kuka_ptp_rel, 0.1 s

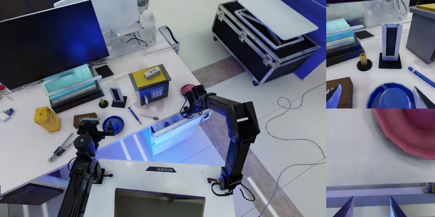R joints 18 113 68 -24 -4 -8, 391 -156 2, 29 15 -95, 48 -88 1, 42. L joints 0 3 0 -9 -2 2, 236 305 118, 97 2 -24, 2 -100 -2, 88. Camera -105 -2 873, 50 1 -87, 6 -100 2

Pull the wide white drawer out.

R: PTP_REL {A1 -0.03, A2 1.98, A3 0.06, A4 1.65, A5 -0.31, A6 -0.37}
R: GRIP(39.8)
